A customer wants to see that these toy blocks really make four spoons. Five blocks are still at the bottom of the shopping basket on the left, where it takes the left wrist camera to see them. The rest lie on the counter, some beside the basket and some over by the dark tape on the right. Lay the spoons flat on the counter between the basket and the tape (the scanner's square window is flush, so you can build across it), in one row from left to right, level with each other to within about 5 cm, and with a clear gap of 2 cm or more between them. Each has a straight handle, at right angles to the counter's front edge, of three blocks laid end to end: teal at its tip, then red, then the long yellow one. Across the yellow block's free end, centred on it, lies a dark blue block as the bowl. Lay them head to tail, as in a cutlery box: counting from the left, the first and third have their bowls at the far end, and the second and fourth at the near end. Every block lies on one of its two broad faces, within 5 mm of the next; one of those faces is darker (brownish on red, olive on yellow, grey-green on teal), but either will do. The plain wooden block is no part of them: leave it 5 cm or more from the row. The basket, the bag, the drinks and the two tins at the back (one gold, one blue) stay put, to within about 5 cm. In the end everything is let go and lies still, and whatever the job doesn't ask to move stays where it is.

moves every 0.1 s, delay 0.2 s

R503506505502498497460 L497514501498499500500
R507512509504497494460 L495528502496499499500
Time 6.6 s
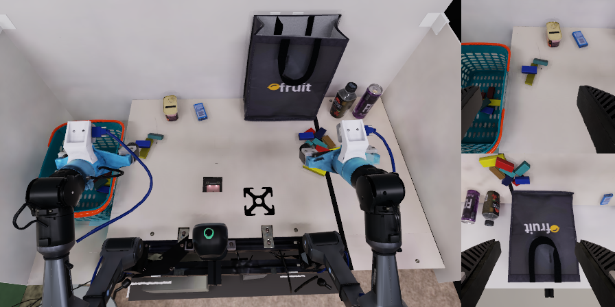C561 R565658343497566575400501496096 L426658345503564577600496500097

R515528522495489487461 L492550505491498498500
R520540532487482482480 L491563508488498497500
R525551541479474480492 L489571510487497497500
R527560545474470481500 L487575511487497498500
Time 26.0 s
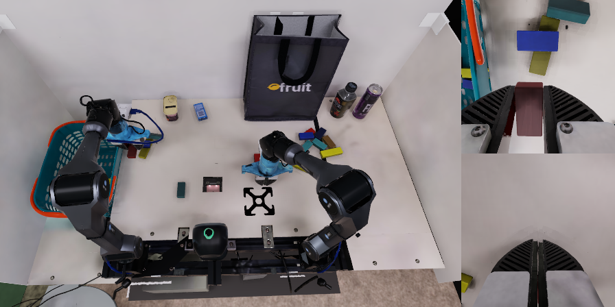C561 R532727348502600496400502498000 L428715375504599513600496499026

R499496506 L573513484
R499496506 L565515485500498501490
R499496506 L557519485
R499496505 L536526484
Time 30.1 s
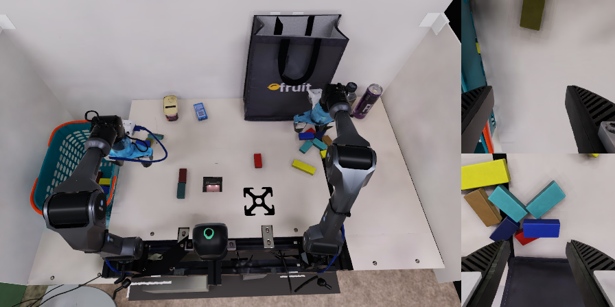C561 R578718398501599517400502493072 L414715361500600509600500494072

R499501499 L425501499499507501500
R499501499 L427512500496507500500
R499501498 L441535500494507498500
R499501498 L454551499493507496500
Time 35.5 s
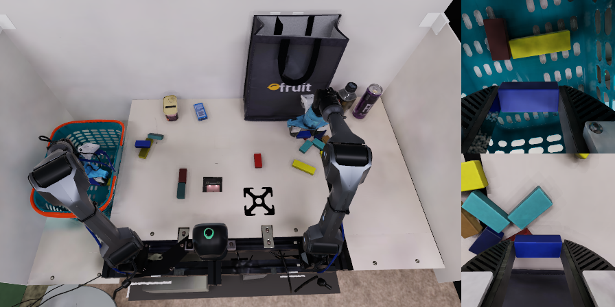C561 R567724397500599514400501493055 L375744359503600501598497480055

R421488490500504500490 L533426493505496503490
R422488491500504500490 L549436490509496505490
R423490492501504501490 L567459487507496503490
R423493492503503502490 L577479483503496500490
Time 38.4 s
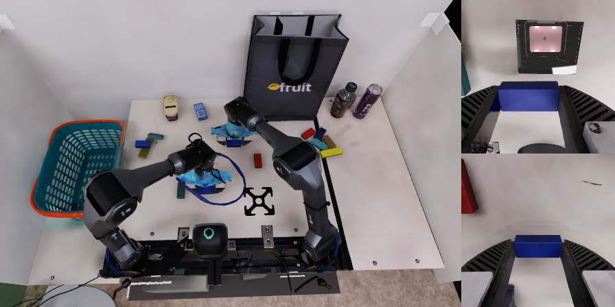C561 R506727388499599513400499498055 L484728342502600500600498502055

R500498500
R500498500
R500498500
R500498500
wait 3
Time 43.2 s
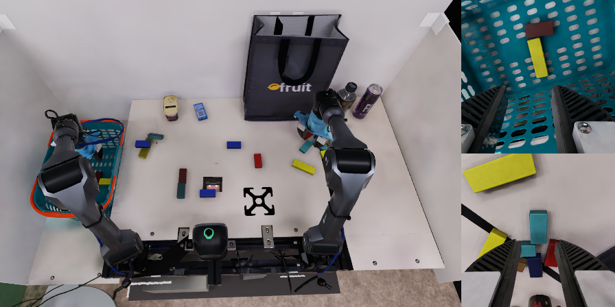C561 R576722390509599507428501569043 L378736368489599503522500598044

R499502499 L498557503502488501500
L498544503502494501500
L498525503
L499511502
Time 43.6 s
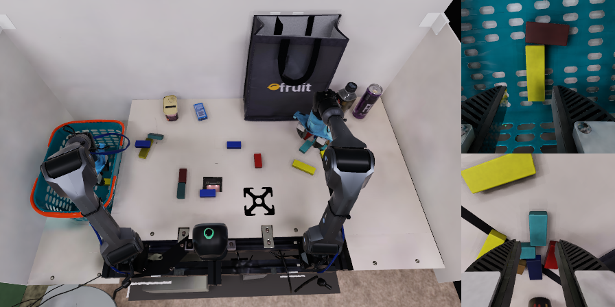C561 R576722390509599507428502569043 L377757368488599502506499600044

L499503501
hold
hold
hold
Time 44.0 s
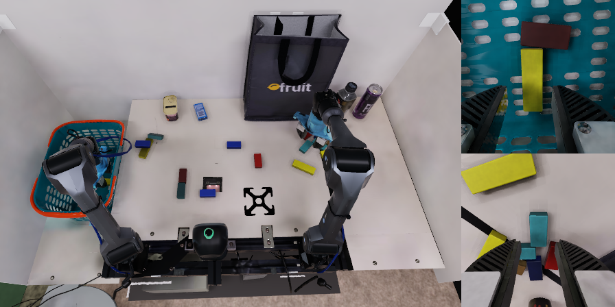C561 R576722390509599507428502569043 L377760368487599503506497600044

R500507500 L500508500
R500515500 L500516500
R500521500 L500522500
R500523501 L500524500
R500522501 L499522503
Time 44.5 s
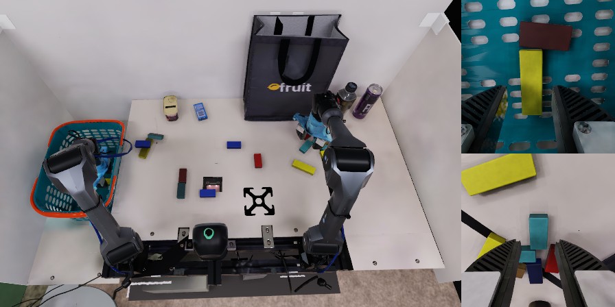C561 R575726389508599506428502569043 L377763368487599503505497600044

R501521501 L497519506501499501500
R501513501 L497511506
R501506501 L497504507
R501502501500500500460 L498499507502500500460
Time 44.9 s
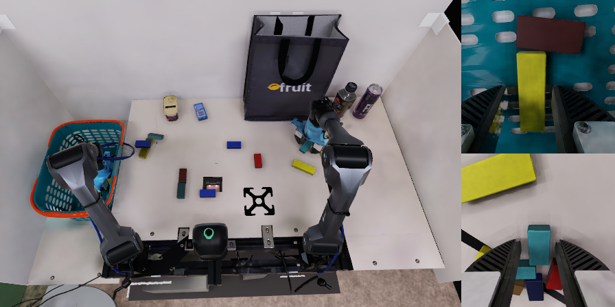C561 R575733389508599506428502569043 L377771368487599502505498600044

R500502501500500500460 L498498506502501500460
R501502500500500500471 L498498506502501500471
R501502499499500500475 L498498506501500500475
R501502499499500500475 L498498505501500500475
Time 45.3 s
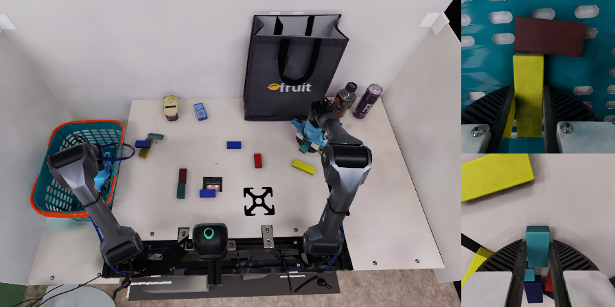C561 R575733390508599507428501569026 L377771368487599503505498600026

R501502499499500500475 L498498505501500500475
R501502499 L499498504
R501502499 L499498504
L499498504
L499498504
R497486500500496500490 L497482502
R492471501500493500490 L495466499
R472467504500483500490 L495443497499505500490
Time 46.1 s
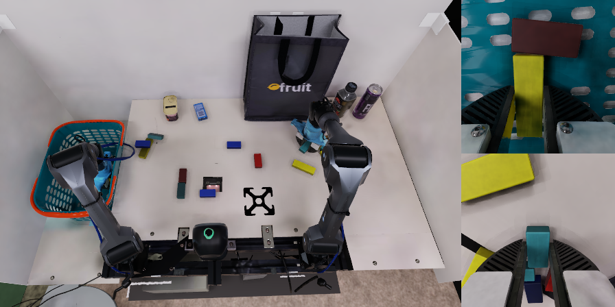C561 R575733390508599507428501569026 L376770369487599504505497600026

R453466505500475500490 L497427497498510499490
R433472508502468501490 L499417496498518499490
R424477509502466501490 L501414496498523498490
R421480509502466501490 L508414496498528498490
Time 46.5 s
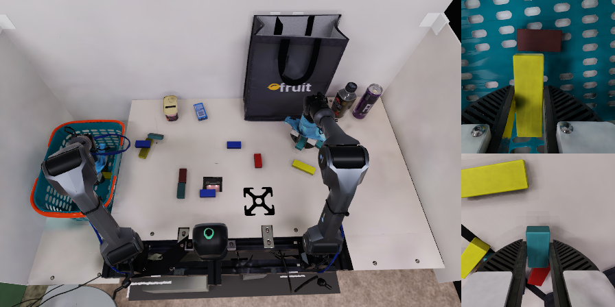C561 R565726390508600506414504551026 L375749370487599505516497599026

R421482509502466501490 L514415496498531498490
R428490506502469501490 L534427499501535500490
R435495502502472501490 L553439503504538501490
R457506496501482501490 L573463508504537500490
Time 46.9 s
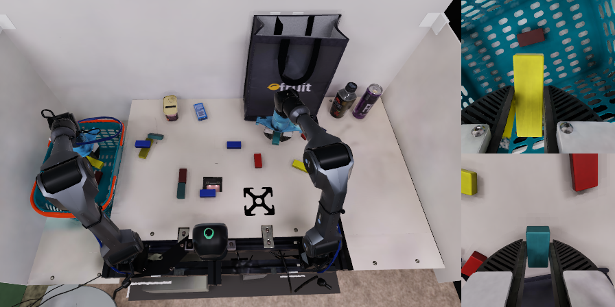C561 R539723392504599510401502514026 L378722370490599508547498588026

R476514491501491501490 L583482509501534499490
R490510493501497502490 L588499507498531498490
R495504497 L588505506496530498490
R496496501 L586508506495529499490
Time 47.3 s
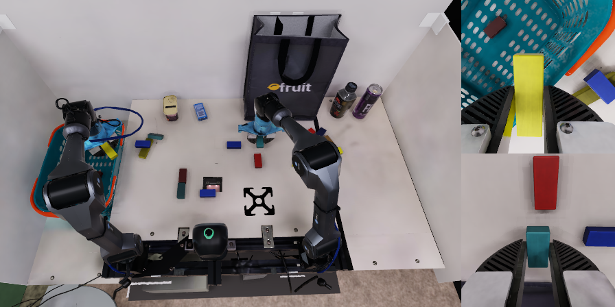C561 R530727389503600509400503499026 L404712376494599516578495562026

R496494502 L585511506495529500490
R496494501 L584514508496529501490
R496494501 L583514509499530501490
R496494501 L577514509500528501490
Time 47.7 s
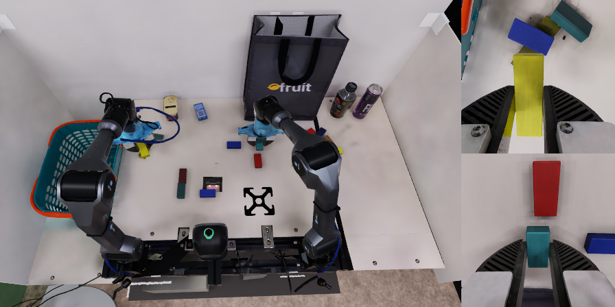C561 R530728389503600509400503499026 L433716379499599512594497533026

R496493501 L571515509502525500490
R496493501 L548521503502516500490
R496493501 L528526495502509500490
R496493501 L511519495502503500490
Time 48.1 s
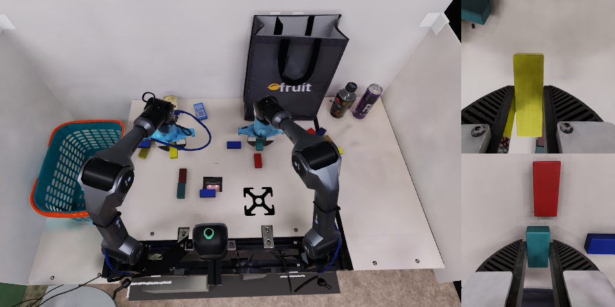C561 R530728389503600509400503499026 L457722381502599512600497504026

R496493501 L503512496
R496494501 L500505499
R497494501 L500502500
R498496501
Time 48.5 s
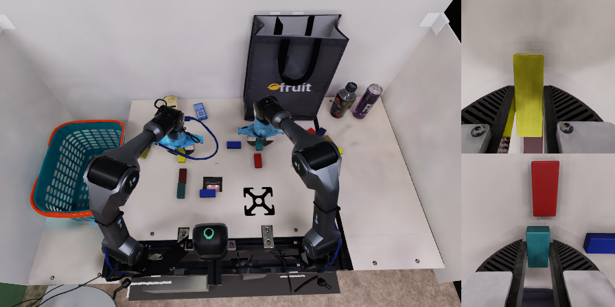C561 R529728389502600510400502499026 L460727380503599513600497502026

R499497500
R499497500
R499497500
R499497500
R499497501
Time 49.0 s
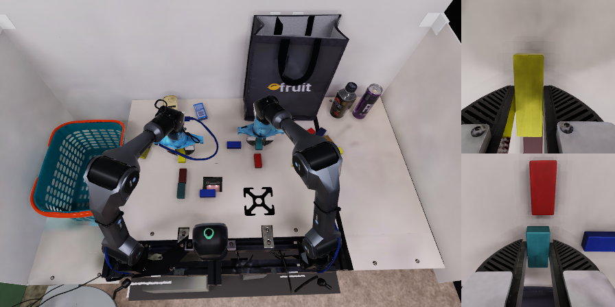C561 R529727389502599510400502499026 L460727380502599513600497502026

R499498501
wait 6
R498505498 L499508498499500500490
R497512495 L499517495
R497519492499500499490 L500521493
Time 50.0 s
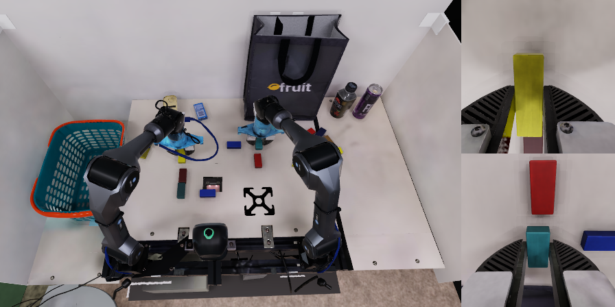C561 R529727389501599511400501499026 L459728379502599513600498502026

R497524491 L501522491
R498518494 L502515494
R500512497 L501509497
R502508499498501499514 L501504500499500500514
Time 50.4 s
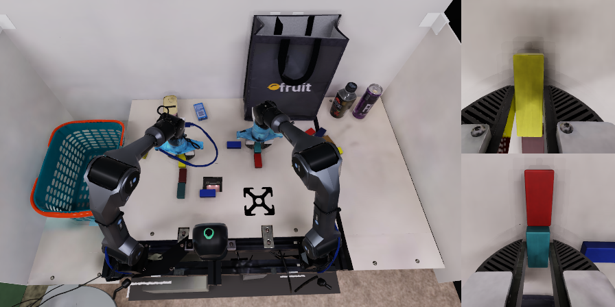C561 R527732386500599511400501497026 L460733377502599513600497502026

R503507499498501499513 L500503500499500501514
R503507499498501498511 L500503500499500501511
R503506499 L500503500
R503506499 L500503500
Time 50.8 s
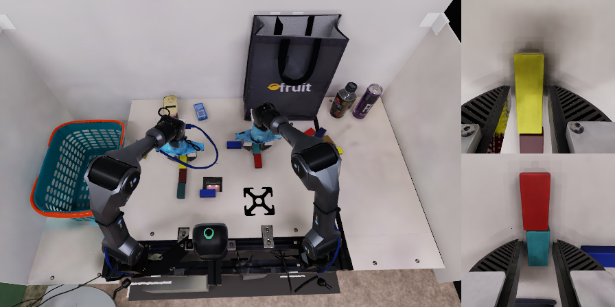C561 R527732386500599511400501497037 L460734377502599513600498502038

R503505499 L500503500
R503505499
R503504499
R503503499
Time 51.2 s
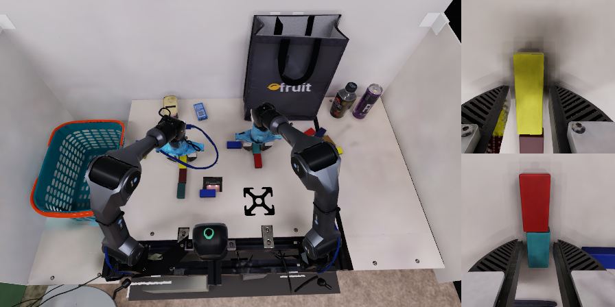C561 R527733386501599510400501498038 L460734376502599512600498502038

R505486499500496500500 L498483502500506500500
R507468499500492500500 L496466504501512499500
R525462490500479499505 L482459507502528501506
R542460479500467499505 L468458509502540502506
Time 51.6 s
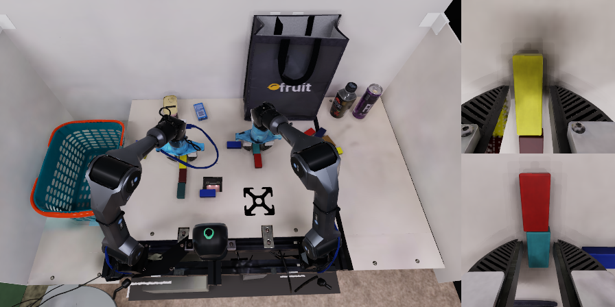C561 R528731386501600510400502495038 L460732377502599513600498496038

R557472470499459499500 L455469512502549504500
R565485463498456499500 L449478514502553504500
R567492461498455499500 L447483515502554504500
R567493460499454500500 L447484515503554503500
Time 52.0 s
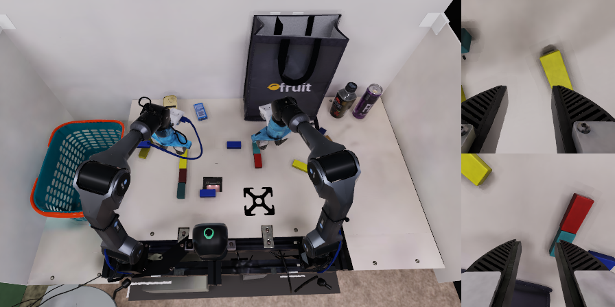C561 R546720380498600509410502457042 L447721381505599513587502450043

R563493463500456500500 L448484515504554503500
R559494465501457501500 L448486515505555503500
R538507474501470501500 L451490514507552505500
R519519484500482502500 L453493513509550505500
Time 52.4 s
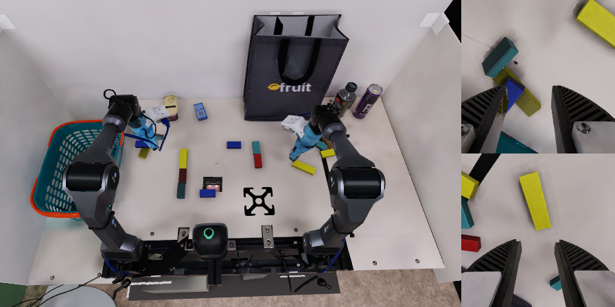C561 R571718370494600506440502420042 L428716386508599514543509410043

R504517492500492502500 L469506508504535502500
R498509499501497502500 L484518504498522499500
R499505500 L496516501496509498500
R498503500 L501509500497504498500
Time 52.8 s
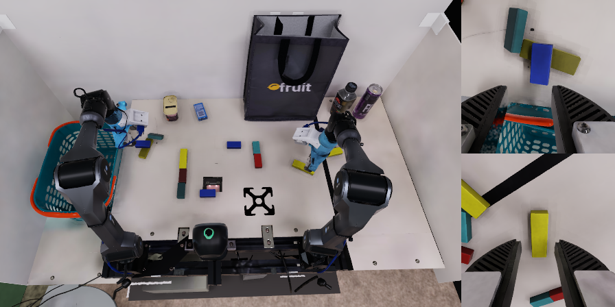C561 R576722366492600504454500411042 L414717389510598515500515401043

R498503499 L502501499
R498503499 L502497499
R498503499 L502498498
R498503499 L502498497
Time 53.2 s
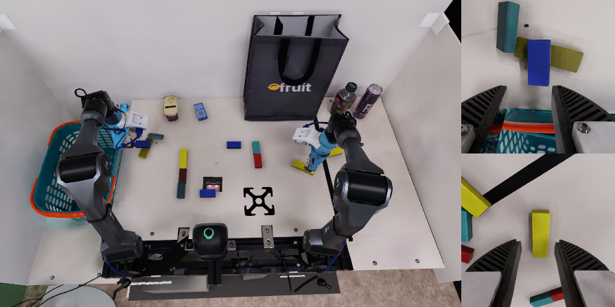C561 R576722366492600505454501411042 L414720389511599513497513401043

R499503499 L502499497
R500502499 L502499497
L502499497
L502499497
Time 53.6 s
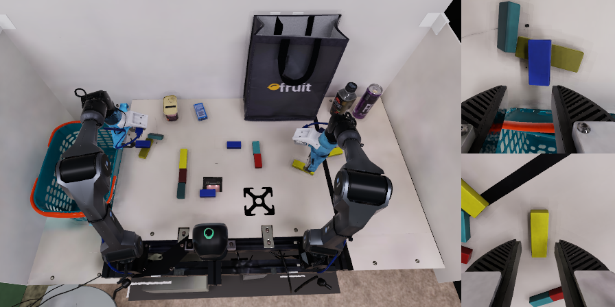C561 R576722366491599505454500411042 L414720389511599513497513401043

L502499497
L502499498
L501499499
hold
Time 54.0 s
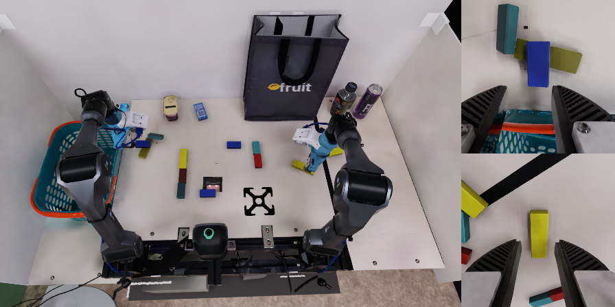C561 R576722366491599505454500411042 L415720389512599512497512401043

hold
hold
R498508500 L497507499
R496515501500498500500 L495516498
R496521501 L494523498
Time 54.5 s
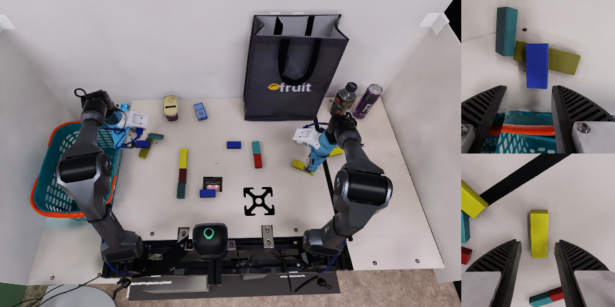C561 R576724366491599505453500411042 L415720388513599512496512401043

R496522501 L495528499
R497521501 L497529500
R497520502 L498527501
R497513502 L499519501
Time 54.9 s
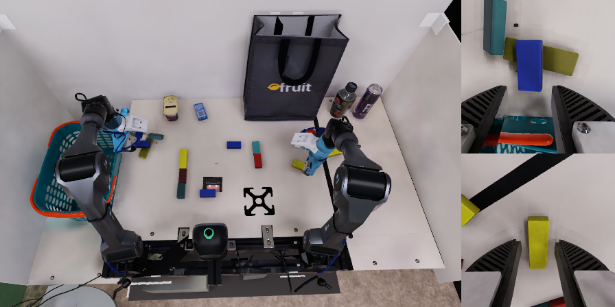C561 R575730365491599504454500411042 L413727387513599511496511401043

R498506501 L499511501
R498501501501500500460 L499506501501500500460
R498501501501500500460 L499504500501500500460
R498501502501499499471 L499504500500500500471
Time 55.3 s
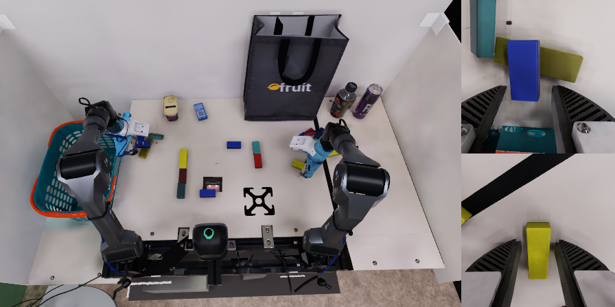C561 R575733365490599504454499411028 L413731388513599511496512401030

R498501502501499499475 L499504500500499500473
R499501501501500499475 L499504500500499500473
R499501501501500500475 L499504500500499500473
L499504499
L499504500
R499501501 L499504500
R499501501 L499504499
R496486501500504499490 L503487500
R494472502501509499490 L507471501499500501490
R471470503500521499490 L531470505498498501490
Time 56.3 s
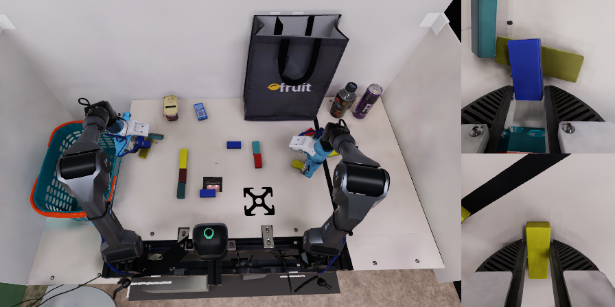C561 R575733365490599505454500411026 L413731388513598511496512401028

R451472505500530499490 L553474508498497500490
R434479506499536500490 L571484509500496500490
R429483506499539500490 L577491509502495499490
R427484507500540500490 L571499508502495499490
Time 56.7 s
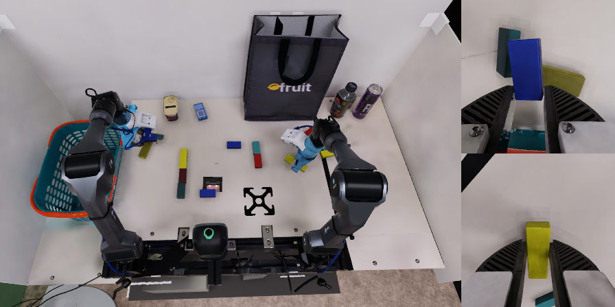C561 R560727366493600506432500427026 L427722391514598510498511401028

R428485507501540500490 L564503508503495498490
R428487507500540500490 L541514502498497500490
R428488507500540500490 L522523496493498502490
R437493508501535500490 L508518497494499502490
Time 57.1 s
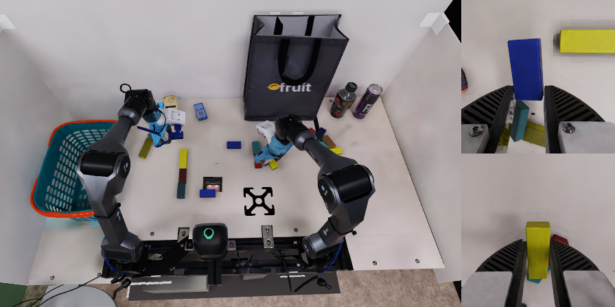C561 R530723367497600509406500467026 L451724392516598509501509400028

R445497509501530499490 L501510499496499502490
R464507512501519499490 L500502499
R479515514501510499490
R492511511501504498490
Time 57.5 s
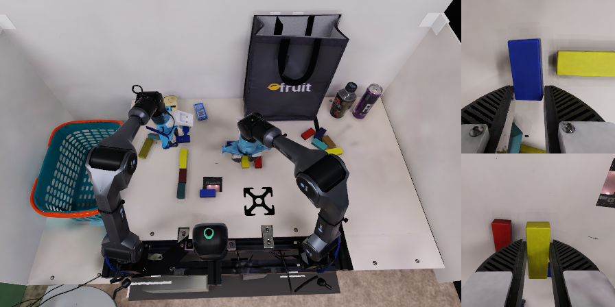C561 R511724369499600510400500495026 L451727392515599504502504400028

R497503509
R498495508503501499490
R499493507503500500490
R499493506
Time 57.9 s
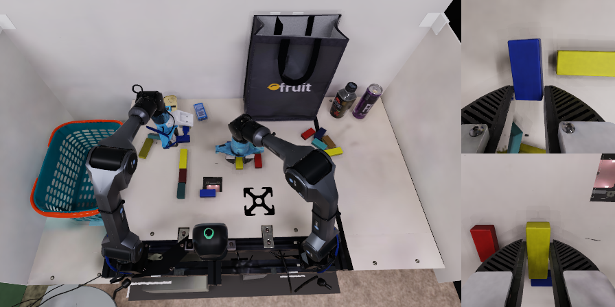C561 R510728370501600508400502498026 L451727391514599504502504400028

R499493505
R499493505
R499493505
R499493505
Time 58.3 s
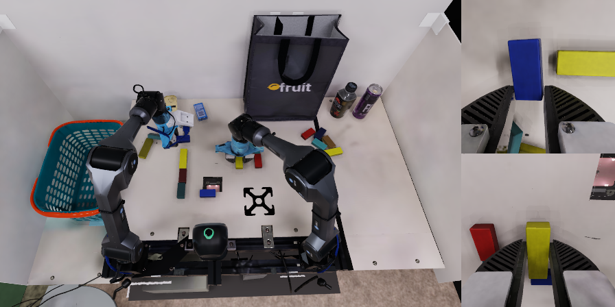C561 R510728370501600508400501499026 L451727391514599504502504400028

R498493505
R498493505
R499494504
R500495504
R500495504
R500495503
R500495503
R500495503
R500495504
R500495504
R500495503
R499496502
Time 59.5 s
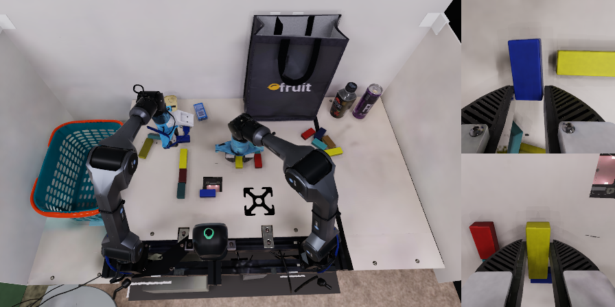C561 R510728371501600509400502498026 L451727391514599504502504400028

R499496502
R500496503
R500496503
R500496502
R499496502
R499496502
R500496502
R500496503
R496501506 L500506497
R492507509 L500512494498501500490
R490512511 L502516491497500500490
R489515511 L504517491496500499490
R493510508 L505519491496500499490
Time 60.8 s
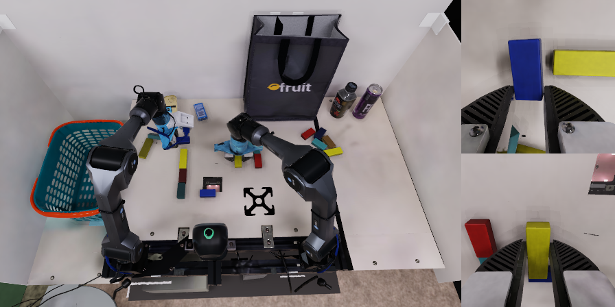C561 R508730372501600509400501498026 L451729390513599502502502400028

R496504506 L504519492496500499490
R498499504502501500514 L504515494
R498498504502501500513 L503510497
R499498503501501500510 L503507498
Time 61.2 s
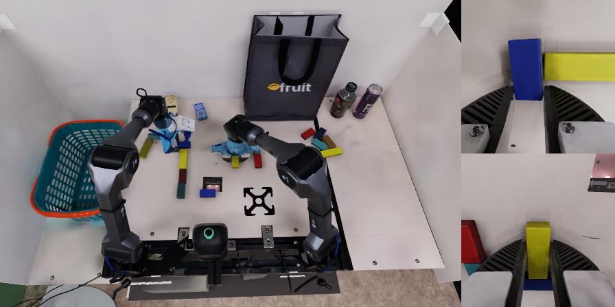C561 R507733374501600509400502498032 L452733387513599498502498400028

R499498502 L503506498
R499498503 L503506498
R499499502 L503505499
R499499502 L503505499500500499514
L502504499500500499512
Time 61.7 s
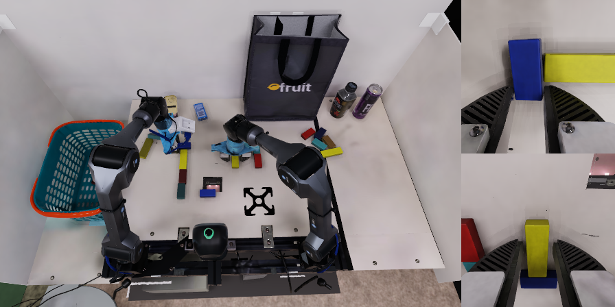C561 R506732374501600510400501499037 L452733387513599498502498400028

L501504499500500500509
L501503499
L501503499
L501503499
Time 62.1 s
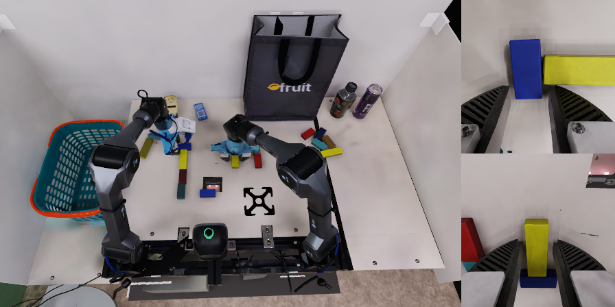C561 R506733374501599510400501499037 L452734387514599498502498400038

R505484501500503499500 L500503500
R509469501500506499500 L500503500
R528464506500513498500 L498487501501494500500
R546465512501519498500 L495471502502487501500
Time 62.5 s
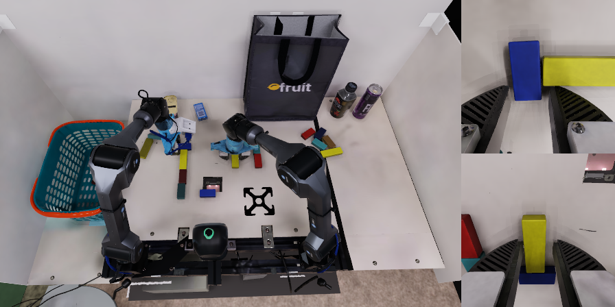C561 R506730375501599510400501501037 L453734387514599498502498400038

R565475520502524498500 L484464502503472500506
R575483524502527498500 L473462503504460500506
R578489523503527498500 L461472502502452500500
R579492520502527497500 L451483500499448500500
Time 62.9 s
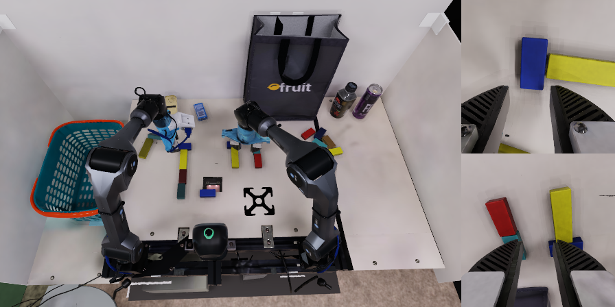C561 R521721383505599512403502524037 L451725388514599505525501403043

R578493519503526498500 L447491498497447499500
R578492520504526498500 L447493498497447499500
R578491521505526498500 L449494498497449498500
R577489523506526498500 L451495498498451498500
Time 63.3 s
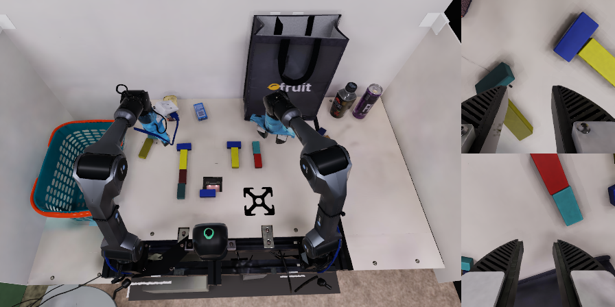C561 R546720391511599512415503553037 L436720390510599511575500433043

R573491523506525498500 L465507498499465499500
R569496521506524499500 L478517498500479500500
R547510512502517499500 L489515499500491500500
R527522505498510499500 L494509501501496500500
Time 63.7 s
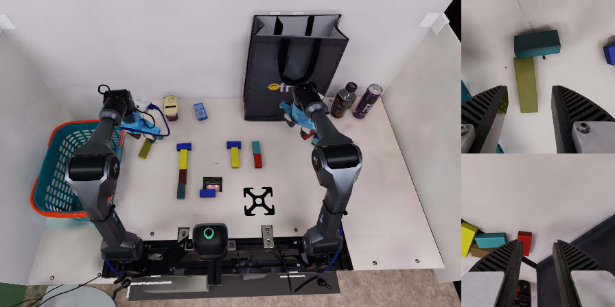C561 R570717401517597516434499575037 L425721389506599511596497472043

R511518502498504499500 L495503502
R503510503 L496502502
R501502502 L496502502
R501500502 L496502501
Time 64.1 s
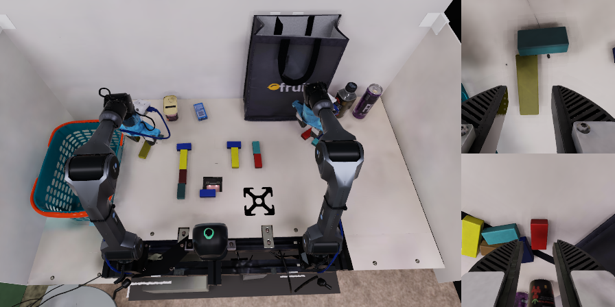C561 R576722402519597512441502580037 L424723389506599511596497473043

L496502501
L496502501
L496502502
L496502502
L496502501
L496502501
L496502501
